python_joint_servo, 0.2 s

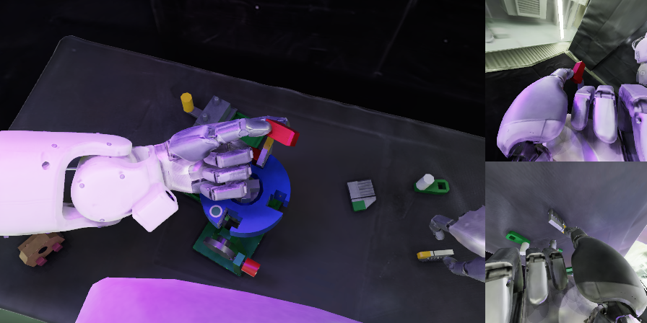R joints 46 -76 31 100 -130 15 17, 411 -308 78, 0 3 -100, -95 -33 -1, 30, tips -45 -74 199, -41 -111 199, -21 -75 99, -2 -79 92, 15 -87 82. L joints 112 -54 -42 115 37 19 20, 415 22 367, 4 -79 61, 42 -54 -73, 21, tips -44 82 195, -43 112 197, -20 75 102, 0 77 96, 19 83 84. Camera 187 3 796, 38 9 -92, 24 -97 0
right.servo_j([0.801, -1.330, 0.541, 1.741, -2.268, 0.259, 0.295])
right.gripper.move(0.030)
right.move_thumb(-0.045, -0.074, 0.199)
right.move_index(-0.041, -0.111, 0.199)
right.move_middle(-0.021, -0.075, 0.099)
right.move_ring(-0.002, -0.079, 0.092)
right.move_little(0.015, -0.087, 0.082)
left.servo_j([1.951, -0.934, -0.736, 2.007, 0.642, 0.337, 0.342])
left.gripper.move(0.021)
left.move_thumb(-0.044, 0.082, 0.195)
left.move_index(-0.043, 0.112, 0.197)
left.move_middle(-0.020, 0.075, 0.102)
left.move_ring(0.000, 0.077, 0.096)
left.move_little(0.019, 0.083, 0.084)

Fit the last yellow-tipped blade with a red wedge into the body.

right.servo_j([0.802, -1.322, 0.538, 1.733, -2.277, 0.268, 0.298])
right.gripper.move(0.028)
right.move_index(-0.041, -0.110, 0.199)
left.gripper.move(0.000)
left.move_ring(0.000, 0.077, 0.095)
